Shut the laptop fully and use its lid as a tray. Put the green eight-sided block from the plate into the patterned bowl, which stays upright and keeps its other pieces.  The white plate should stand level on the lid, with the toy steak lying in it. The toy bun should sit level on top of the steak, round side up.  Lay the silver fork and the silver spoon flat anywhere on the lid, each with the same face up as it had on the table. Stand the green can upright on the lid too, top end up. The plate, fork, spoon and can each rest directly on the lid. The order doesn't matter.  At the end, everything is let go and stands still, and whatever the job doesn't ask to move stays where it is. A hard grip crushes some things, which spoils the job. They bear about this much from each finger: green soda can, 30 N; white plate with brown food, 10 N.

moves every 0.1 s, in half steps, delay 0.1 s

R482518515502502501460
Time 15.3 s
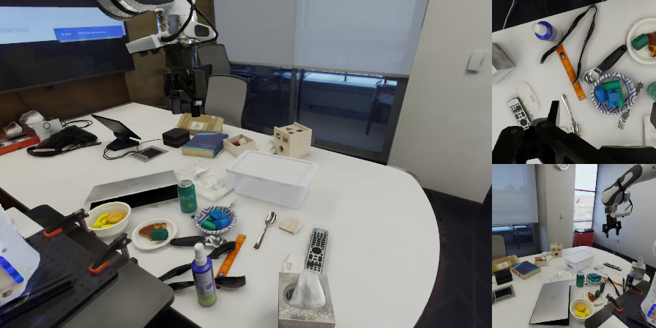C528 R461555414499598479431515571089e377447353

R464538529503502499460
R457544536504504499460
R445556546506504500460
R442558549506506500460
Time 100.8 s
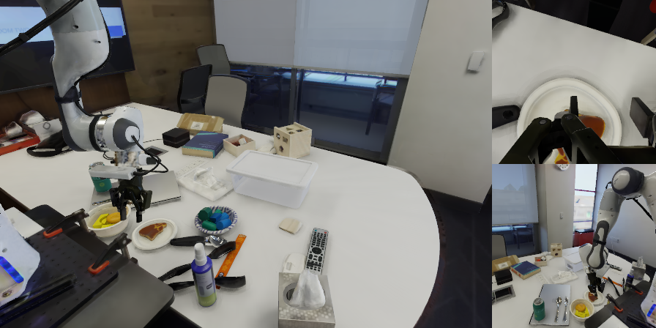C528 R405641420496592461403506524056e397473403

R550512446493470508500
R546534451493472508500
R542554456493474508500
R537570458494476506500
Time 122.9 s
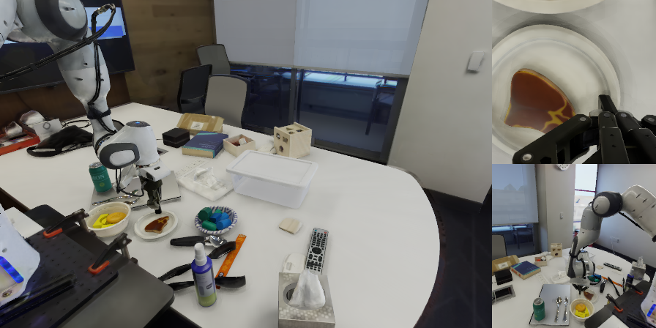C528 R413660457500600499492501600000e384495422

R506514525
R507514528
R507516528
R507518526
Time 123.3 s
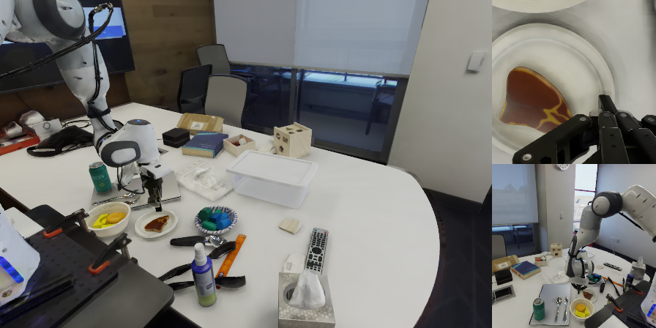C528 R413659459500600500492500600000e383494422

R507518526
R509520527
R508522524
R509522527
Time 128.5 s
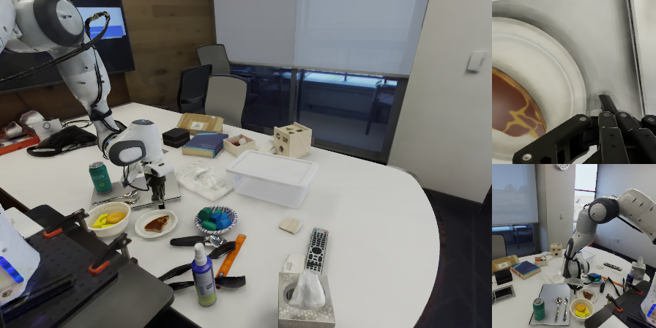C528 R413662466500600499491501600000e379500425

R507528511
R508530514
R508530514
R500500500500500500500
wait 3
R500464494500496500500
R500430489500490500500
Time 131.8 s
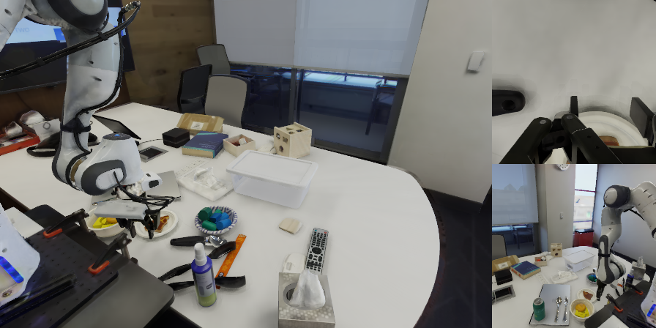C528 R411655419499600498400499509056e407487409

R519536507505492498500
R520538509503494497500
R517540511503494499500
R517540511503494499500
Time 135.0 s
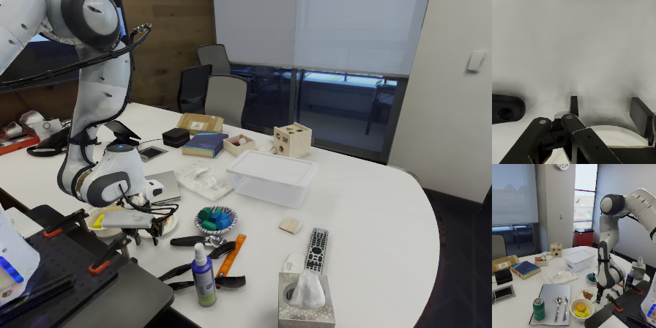C528 R414663419501600500400501504056e410496413

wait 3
R501500504
R502500511
R501500515
R501502520
R503504522
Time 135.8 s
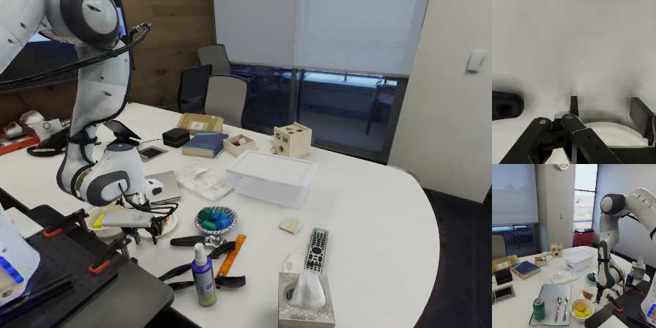C528 R413662420501600501400500504056e410495412

R503504520
R504506523
R504506525
R504506523
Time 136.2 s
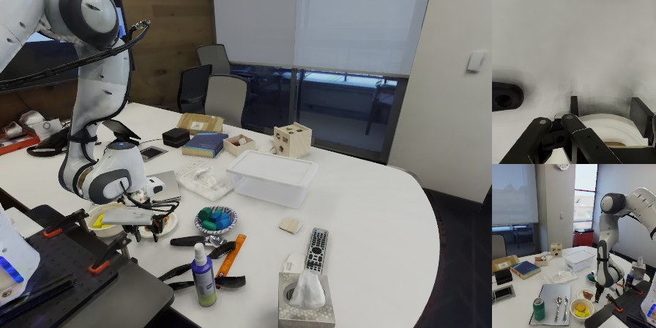C528 R414662422500600501400500503056e409495412

R504506525
R501506526
R502506524
R501506526
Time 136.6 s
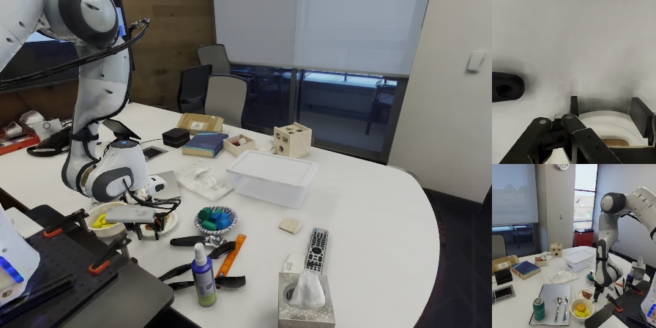C528 R414662425500600501400500503056e409494412

R501506526
R499506525
R499506525
R500506528
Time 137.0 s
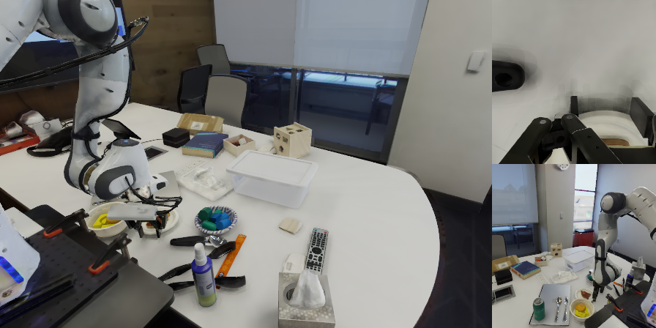C528 R414662427500600501400500503056e408494412

R501508526
R501508526
R501508526
R499506525498504499500
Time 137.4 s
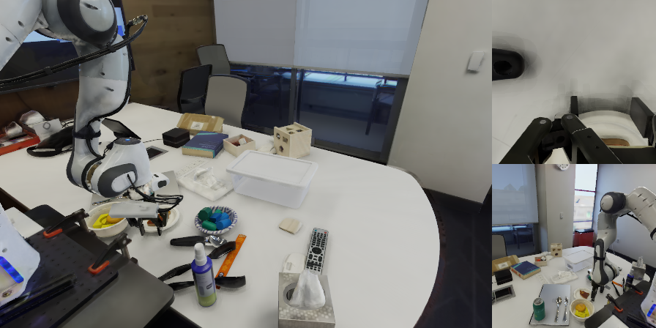C528 R414662430500600501400499502056e408494413

R499506525
R499506527
R499506525
R499506519
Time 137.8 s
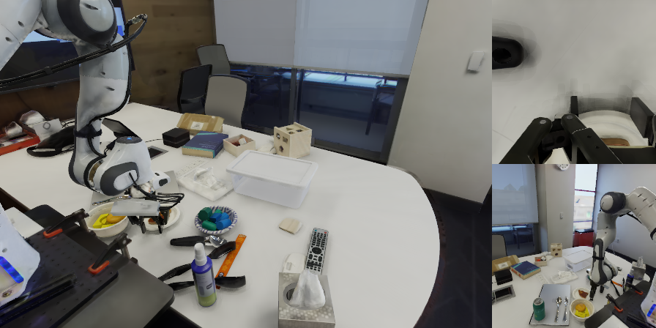C528 R415662432499600502400499502056e407494413

R499508515
R498508510496504499500
R499508508496504499500
R499508508496504499500
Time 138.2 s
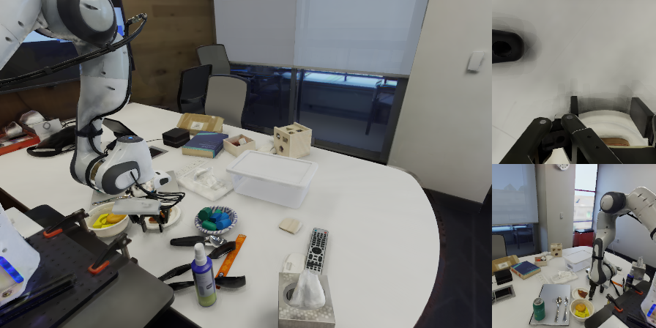C528 R415662434499600502400499502056e407494413

R499506508
R500506506
R502506501
R505506498
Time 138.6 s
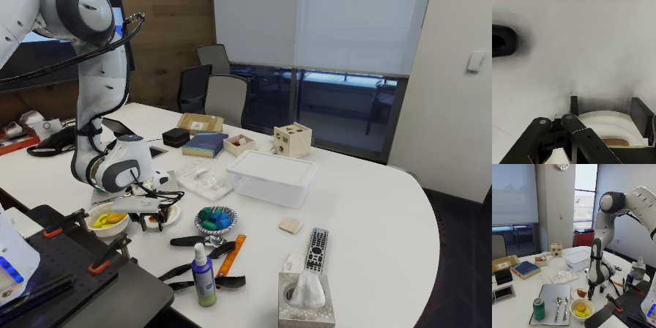C528 R414662435499600501400499504056e406494414

R506506494
R504506495
R501504496
hold
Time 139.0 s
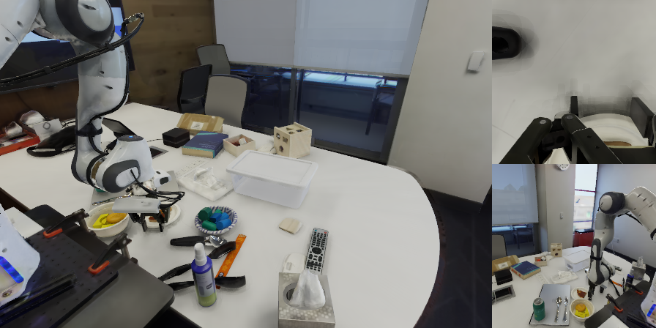C528 R415662435500600500400500504056e405494414

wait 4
R499494496
R500488489
R500456489501500503500
R501422492501502503500
R508410495507512515478
R510408497509522527478
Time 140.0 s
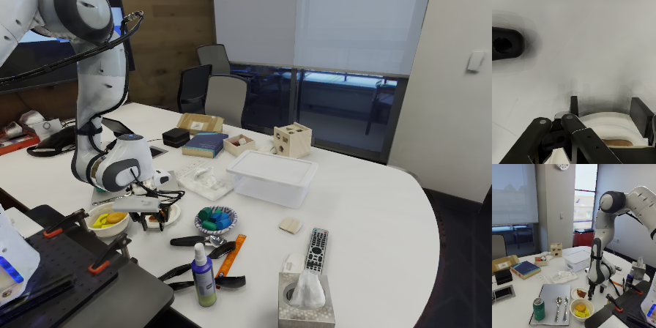C528 R415660435500600501400500505055e407492412

R516424497515530535480
R527440495516534538490
R527456495515534540500
R520466499517532540500
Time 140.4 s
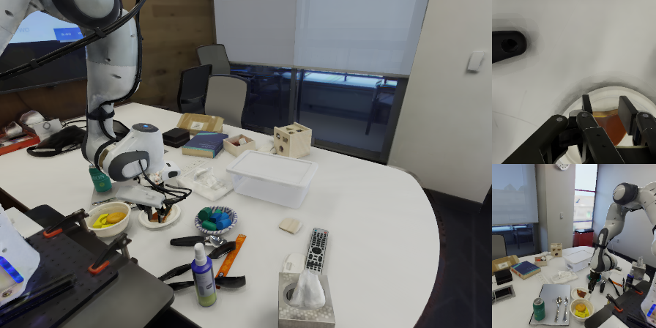C528 R418651436485599508404484521033e420485396

R516472510518530538500
R513478517520530539500
R513484522520530539500
R515486524520532539500
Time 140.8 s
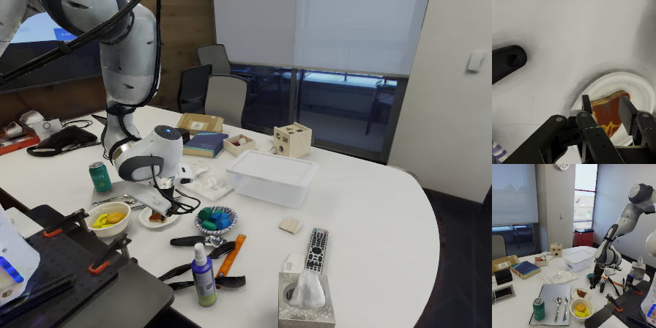C528 R421647436469593519414464536034e435487375

R518488526520532539500
R518490526522534540500
R518502528522534540500
R519514528522534538500
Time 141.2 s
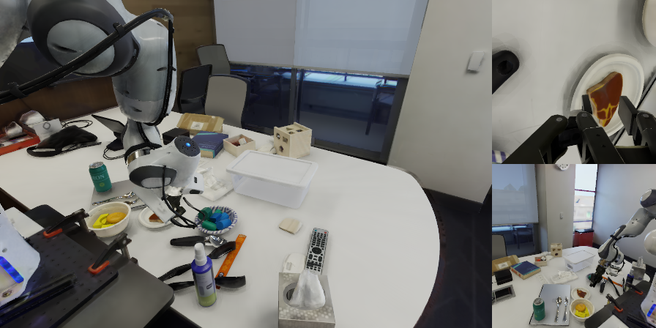C528 R425645437457584532429447546034e444495358

R514530526519526530500
R507538526517520523500
R502540524513512517500
R501534522510508512500
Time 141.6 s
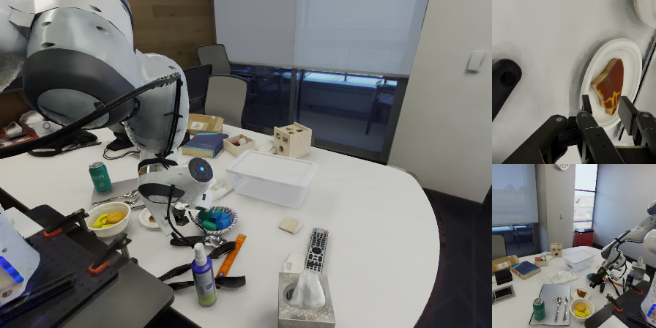C528 R427650439452576544444434551034e449507346

R501526515507504509500
R503520510506502506500
R503518503
R503516499
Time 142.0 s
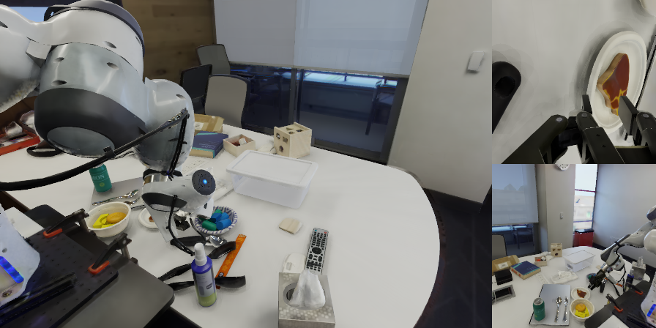C528 R427654441450572548449431551034e450515345

R501516496
R499516496
R499512497
R499506497
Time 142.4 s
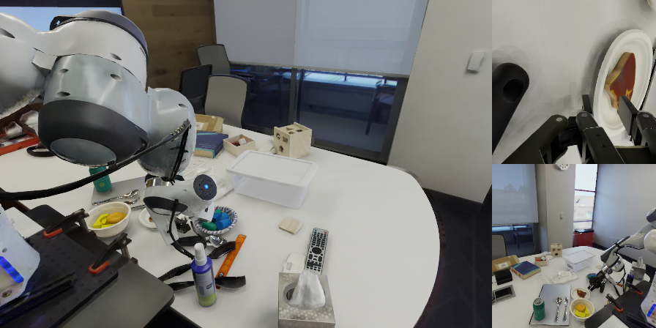C528 R427657442450572549450430551034e451517344

hold
hold
R499498496
R499498496
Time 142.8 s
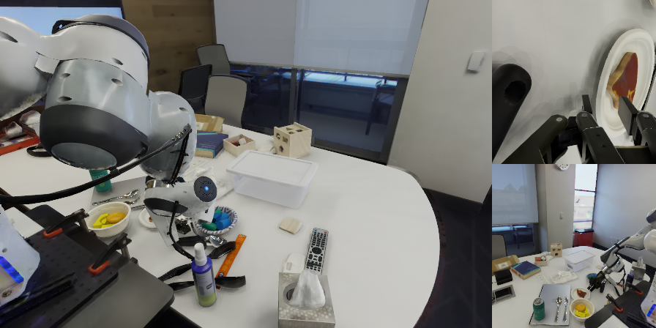C528 R427658442450571549450430551034e451519344

R499498496
R499498496
hold
hold
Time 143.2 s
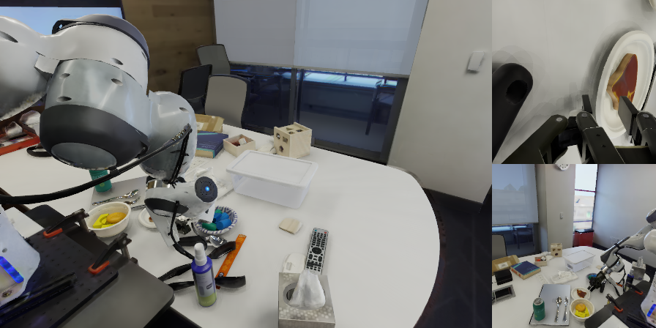C528 R427658442449571549449430550034e451519344

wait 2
R497498503501500503500
R493498508503500503500
R491498514505502504500
R489498517506502506500
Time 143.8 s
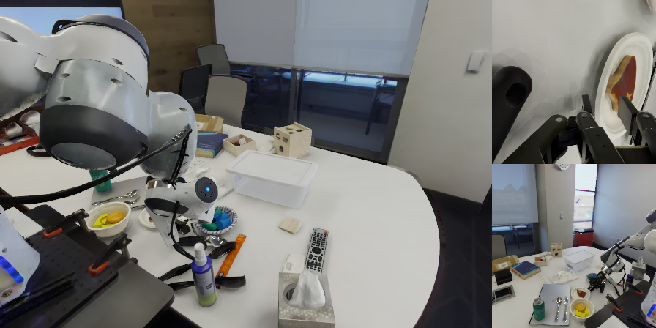C528 R427657441448570549450429549034e451519344

R491498520506502506500
R489496524508502507500
R489496526509502505500
R487496529511504506500
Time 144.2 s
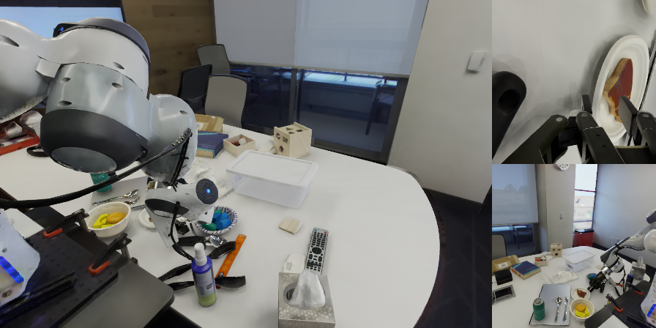C528 R425657442447569549451427548034e451520344

R485496529511504506500
R485496529510504508500
R488498527508504507500
R488496527509504505500
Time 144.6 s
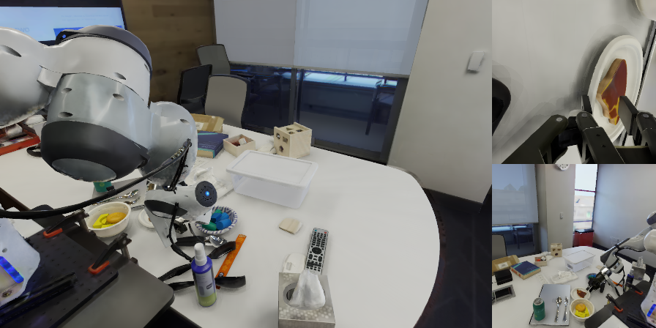C528 R423657444445566551453425546034e451522343

R486496527509502505500
R484494526509502505500
R484492526509502505500
R483492528508504507500
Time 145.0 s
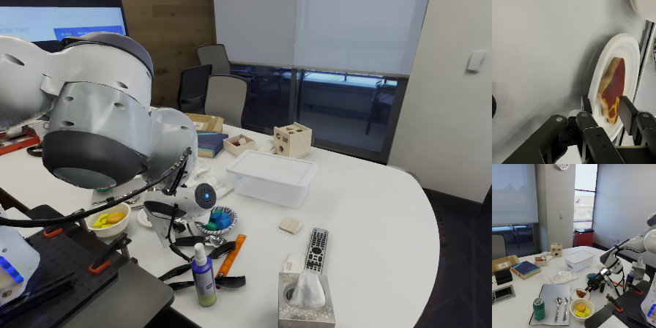C528 R421657446444564553454423544034e451524342

R482492527508504507500
R482492527508504507500
R482492527509502505500
R482490527509502505500
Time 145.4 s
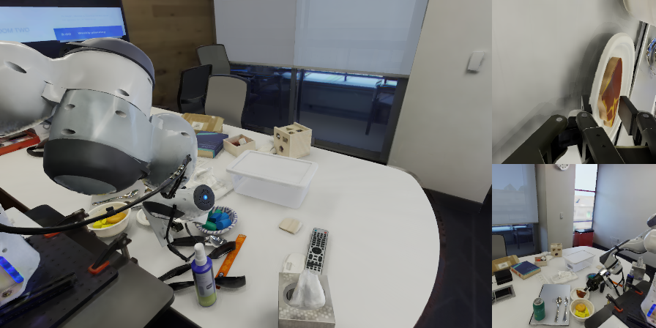C528 R419657448442561554456421543034e451526342

R482490527509502505500
R482490527508504507500
R487492525507504505500
R491486520510504508487
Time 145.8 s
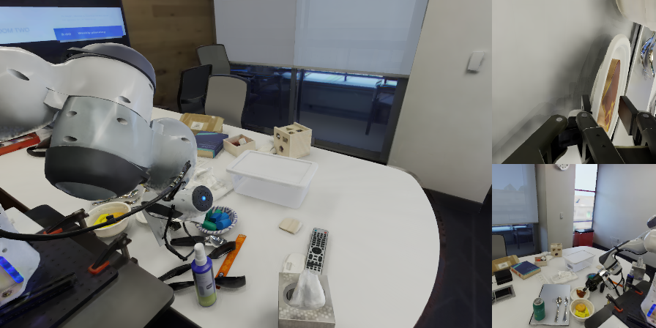C528 R416656449441559555457420541034e451528341

R496480518513504511487
R499476515514504514489
R501474515516504514500
R502474513516504514500
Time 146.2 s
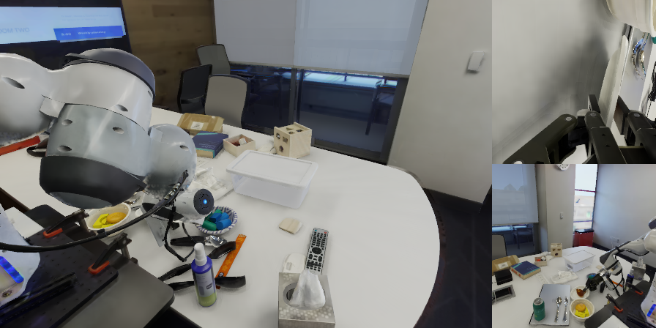C528 R416654449439555557461416539021e451530339

R503476514518504515500
R503474516518504515500
R503474516519504518500e493530474
R503474516519504518500e494530476
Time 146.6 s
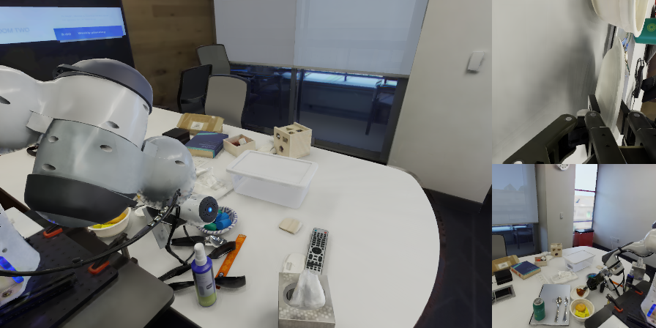C528 R416651449435547560467411533021e450532334

R503482516514504514500
R505482515512504509500
R506482513508504507500
R507478511509502505500e498502495
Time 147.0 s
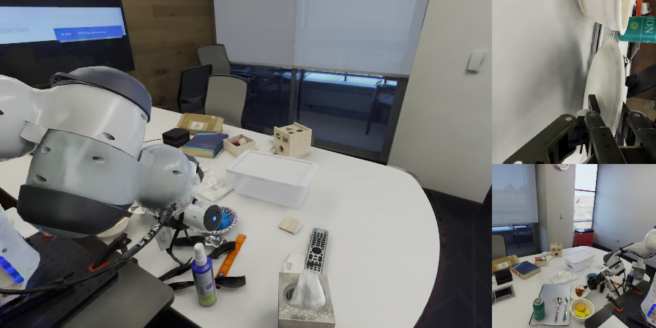C528 R416649449433539563473408527021e449534331

R507478509507502505500e499496496
R508478507507502505500
R509476503505502504500
R510474502504502506500
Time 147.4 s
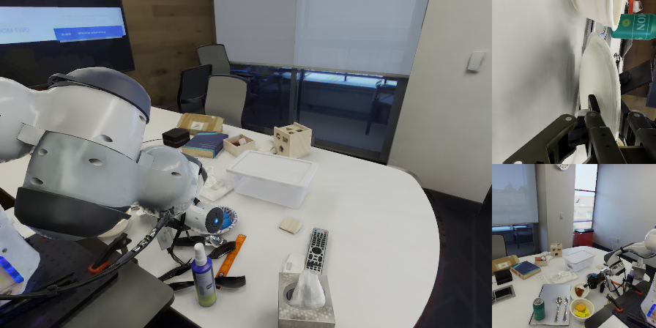C528 R417647450433535565475406525021e449534331

R509472499504500506500
R509474499e501480498
R510474497503500503500e502478501
R507478498
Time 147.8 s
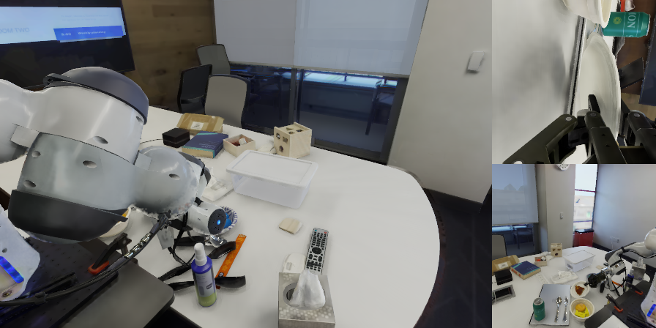C528 R418644450432532566478405522021e449534329

R503484497
R501488498
R498492499
R496492501
